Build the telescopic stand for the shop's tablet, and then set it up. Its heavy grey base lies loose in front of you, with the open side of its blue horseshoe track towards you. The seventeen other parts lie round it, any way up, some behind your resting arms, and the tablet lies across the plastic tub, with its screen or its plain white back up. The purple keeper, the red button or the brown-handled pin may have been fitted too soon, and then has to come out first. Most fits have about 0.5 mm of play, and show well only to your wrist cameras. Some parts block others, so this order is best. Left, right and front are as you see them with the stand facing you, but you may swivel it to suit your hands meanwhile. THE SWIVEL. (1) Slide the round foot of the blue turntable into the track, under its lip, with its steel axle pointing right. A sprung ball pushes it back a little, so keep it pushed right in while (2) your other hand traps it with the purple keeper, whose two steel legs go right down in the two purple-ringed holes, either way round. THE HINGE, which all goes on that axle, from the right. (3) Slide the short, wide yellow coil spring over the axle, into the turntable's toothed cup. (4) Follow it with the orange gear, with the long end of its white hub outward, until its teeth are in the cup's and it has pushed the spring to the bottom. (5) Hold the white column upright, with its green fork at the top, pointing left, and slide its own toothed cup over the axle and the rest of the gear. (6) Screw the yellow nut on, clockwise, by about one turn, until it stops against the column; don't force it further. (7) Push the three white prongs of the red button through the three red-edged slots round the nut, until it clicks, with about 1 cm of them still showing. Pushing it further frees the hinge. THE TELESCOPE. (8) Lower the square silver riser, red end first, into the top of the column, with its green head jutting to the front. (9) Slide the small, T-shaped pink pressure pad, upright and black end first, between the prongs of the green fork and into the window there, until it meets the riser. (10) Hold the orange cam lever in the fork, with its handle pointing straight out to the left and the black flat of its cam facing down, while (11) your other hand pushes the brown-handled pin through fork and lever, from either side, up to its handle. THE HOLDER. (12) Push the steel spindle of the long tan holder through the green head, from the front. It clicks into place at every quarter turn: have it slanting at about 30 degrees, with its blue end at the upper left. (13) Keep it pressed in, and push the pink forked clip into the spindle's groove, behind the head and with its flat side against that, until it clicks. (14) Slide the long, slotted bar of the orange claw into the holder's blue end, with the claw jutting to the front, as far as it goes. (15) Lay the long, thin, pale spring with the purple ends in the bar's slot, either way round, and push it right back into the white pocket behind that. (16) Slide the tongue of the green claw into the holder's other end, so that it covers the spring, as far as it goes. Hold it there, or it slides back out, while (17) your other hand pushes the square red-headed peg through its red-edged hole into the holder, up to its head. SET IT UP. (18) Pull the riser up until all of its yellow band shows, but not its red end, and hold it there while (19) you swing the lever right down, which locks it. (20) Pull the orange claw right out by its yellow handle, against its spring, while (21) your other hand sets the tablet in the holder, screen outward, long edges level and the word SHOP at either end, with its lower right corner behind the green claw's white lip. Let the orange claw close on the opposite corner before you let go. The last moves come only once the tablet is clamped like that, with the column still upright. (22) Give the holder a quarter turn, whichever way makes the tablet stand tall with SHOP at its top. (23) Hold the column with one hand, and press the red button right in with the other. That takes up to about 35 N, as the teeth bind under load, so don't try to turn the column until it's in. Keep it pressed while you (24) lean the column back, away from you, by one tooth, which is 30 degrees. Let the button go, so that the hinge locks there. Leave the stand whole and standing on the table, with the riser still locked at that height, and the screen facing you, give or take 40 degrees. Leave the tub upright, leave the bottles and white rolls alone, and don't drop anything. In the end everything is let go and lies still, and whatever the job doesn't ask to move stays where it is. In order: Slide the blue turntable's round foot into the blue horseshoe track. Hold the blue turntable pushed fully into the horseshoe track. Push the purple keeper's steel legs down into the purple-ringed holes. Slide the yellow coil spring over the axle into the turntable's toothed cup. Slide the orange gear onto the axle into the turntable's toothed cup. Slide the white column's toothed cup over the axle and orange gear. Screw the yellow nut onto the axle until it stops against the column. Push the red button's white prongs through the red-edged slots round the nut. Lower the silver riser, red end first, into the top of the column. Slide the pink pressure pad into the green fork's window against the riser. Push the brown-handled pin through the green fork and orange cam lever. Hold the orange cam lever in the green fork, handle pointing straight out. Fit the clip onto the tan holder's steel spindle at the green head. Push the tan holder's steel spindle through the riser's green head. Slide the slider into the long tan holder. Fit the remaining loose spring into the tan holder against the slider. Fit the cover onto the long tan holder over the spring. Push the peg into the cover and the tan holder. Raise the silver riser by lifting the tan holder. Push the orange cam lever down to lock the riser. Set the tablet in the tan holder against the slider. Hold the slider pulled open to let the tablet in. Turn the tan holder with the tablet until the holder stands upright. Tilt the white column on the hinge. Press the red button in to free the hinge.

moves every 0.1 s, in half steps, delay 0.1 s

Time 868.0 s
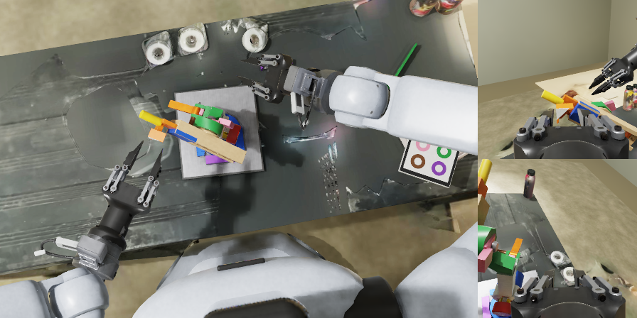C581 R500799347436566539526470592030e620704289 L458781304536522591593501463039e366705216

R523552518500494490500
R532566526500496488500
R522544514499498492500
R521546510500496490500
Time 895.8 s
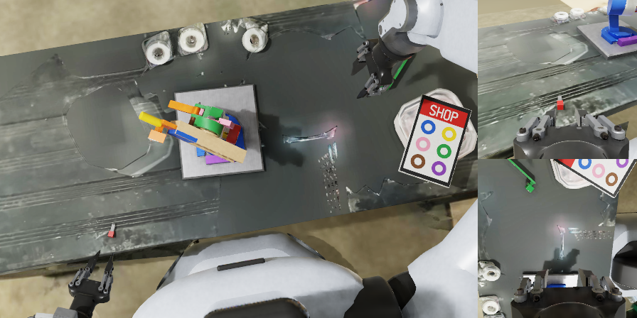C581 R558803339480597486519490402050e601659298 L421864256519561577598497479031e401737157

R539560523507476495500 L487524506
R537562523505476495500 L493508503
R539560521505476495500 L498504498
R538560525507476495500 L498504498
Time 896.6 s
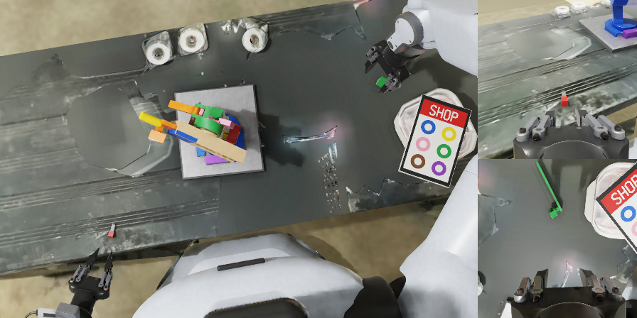C581 R572826348490599490552497415050e593675308 L420867258517562577598500479031e403740158

R537562523507478495500
R535562520507476493500
R535564520505476493500e461550524
R533562520505476495500e456552523
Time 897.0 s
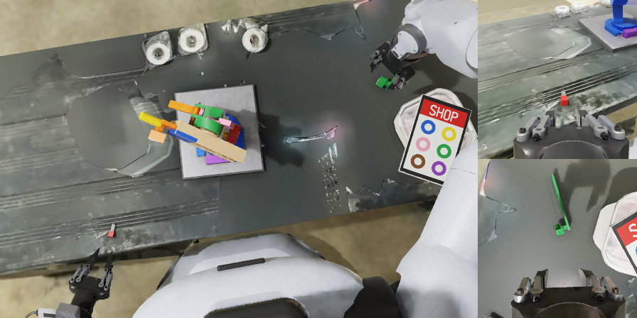C581 R579840353494600494567500426050e589687312 L420868258517562577598500479031e403740158

R539560523507476495500
R537556519505478495500
R528550515505482495500e461548514
R518538513505486497500e457538513
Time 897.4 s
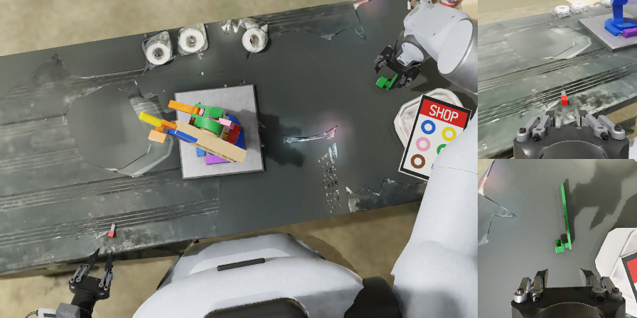C581 R585852357497600498578501437050e583696315 L420868258517562577598500479031e403740158

R515530507501490496500
R515526505501494496500
R505524505502494498500
R504520503
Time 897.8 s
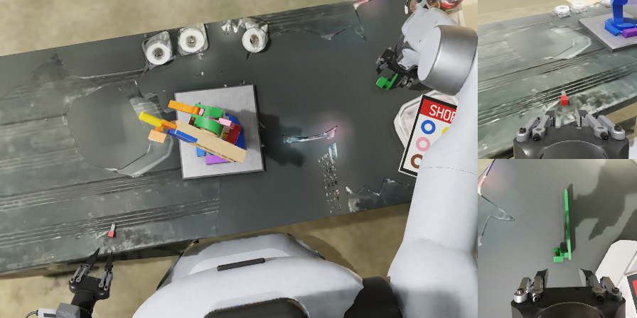C581 R588856358499600499581500441050e578702316 L420868258517562577598500479031e403740158

R504518503500496500500e479520503
R501516504e477520504
R504514503500496498500
R506514503
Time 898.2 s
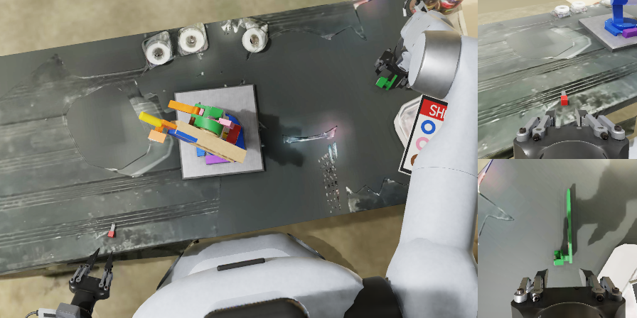C581 R588860359499600500582501443050e575706316 L420868258517562577598500479031e403740158

R502512502
R500506502
R496502501
R496500501
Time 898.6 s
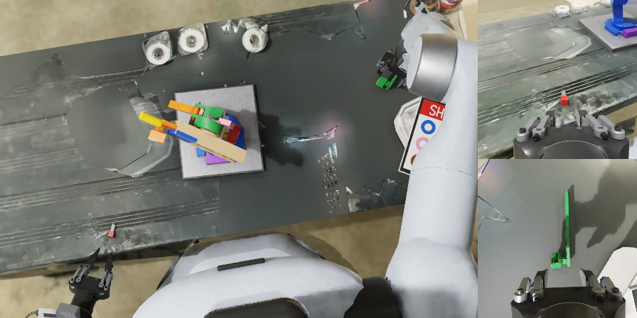C581 R589861359500600500583500444050e575708316 L420868258517562577598500479031e404741158

R496500499
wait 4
R497520506500498500500 L503508517500496500500
R498536510 L507516532500494500500
R499538508 L510514536
R503530507 L504514527500496500500
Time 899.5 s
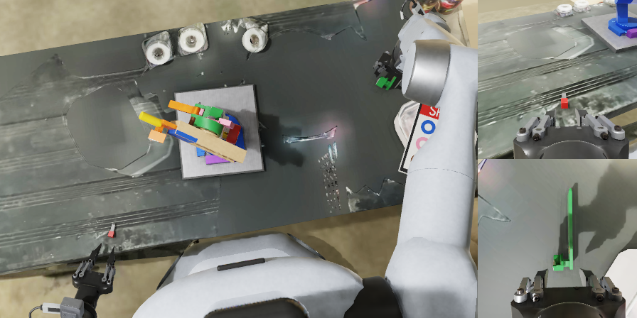C581 R589867359500600500583500444050e574714315 L421870262515562577598500481031e405744159

R501524506 L503514521
R500520502 L503512517
R499514504 L502506513
R500512502 L501506508
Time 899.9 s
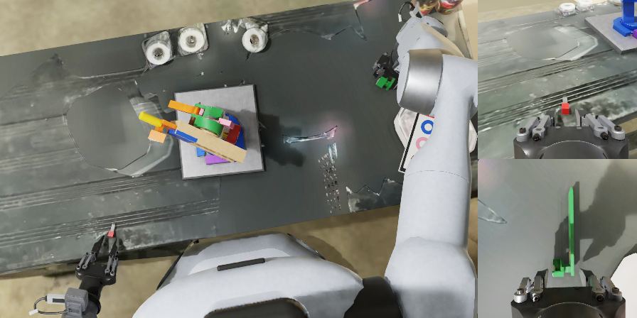C581 R589870360500600500583500445050e574719314 L421872266514562577598500483031e407747161

R500514502 L503508509
R498516500 L502510511
R498516500 L504510513
R498510500 L503508507
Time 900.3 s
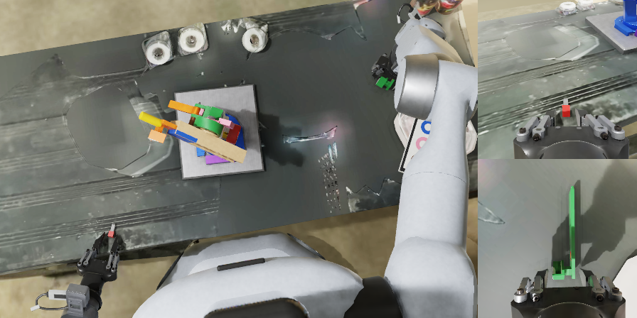C581 R589873360500600500583500445050e574722313 L422874268514562577598500483031e408749163

R500504500500498500460 L502502502500500500470
R500500502500498500460 L500500500500500500470
R500500502500500500460 L500500500500500500481
R500502500500500500467 L500500500500500500490
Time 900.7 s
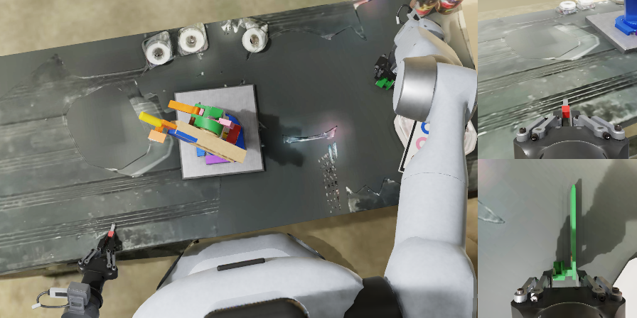C581 R589874360499600500584500445033e574723313 L422874268514562577598500483011e408750163

R500502500500500500467 L500500500500500500490
R500500500500500500467 L500500500500500500490
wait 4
R498474502500506502490 L510472502499500494490
R495448503499512506490 L518442503500502488490
R496450511501518508490 L533430512501502484490
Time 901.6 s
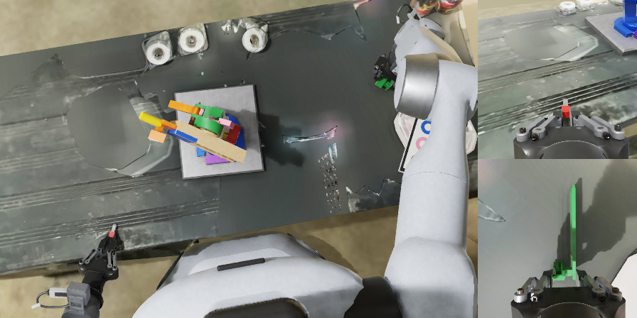C581 R588871360498600500582501443033e574721313 L423872268515562577598497483011e407748162

R494470511498522510490 L546438516499502480490
R491482507498522510490 L556442518500502478490
R493480515500522510490 L550444517499502480490
R493480515498524512490 L554444517500502478490
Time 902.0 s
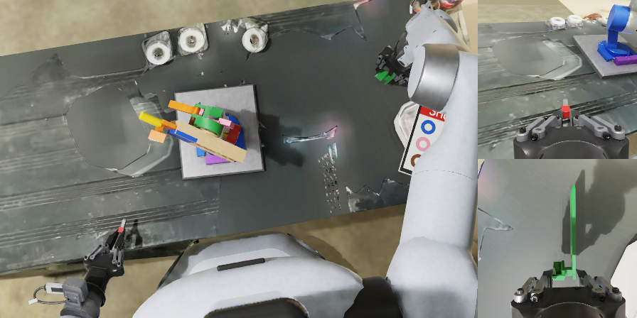C581 R586865362491600500573506431033e578715314 L432860270525560576597483482011e403742160

R491480515498524512490 L556444518500502478490
R496486511501514506490 L534462512500502486490
R494488509501514506490e530496491 L534464512498502486490
R490484512498520510490e537498488 L545458512497502481490
